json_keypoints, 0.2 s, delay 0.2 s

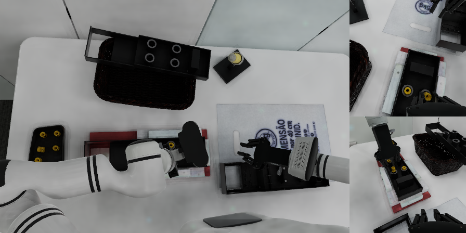R 215 -100 109, 27 65 -71, 92 -39 0, 15. L 192 106 90, 7 -27 -96, -96 -27 1, 15. Camera 148 208 858, 22 -14 -97, -4 -99 14
{"right": {"points": [182.8, -178.3, 193.8, 199.0, -93.5, 108.6, 231.6, -107.2, 108.5]}, "left": {"points": [183.9, 138.8, 205.2, 175.3, 101.8, 90.0, 209.1, 111.2, 89.8]}}

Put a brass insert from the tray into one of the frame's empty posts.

{"right": {"points": [182.9, -178.5, 194.0, 198.6, -93.6, 108.7, 232.1, -107.7, 108.6]}, "left": {"points": [184.3, 139.0, 197.9, 183.3, 104.0, 82.7, 202.6, 109.4, 82.6]}}
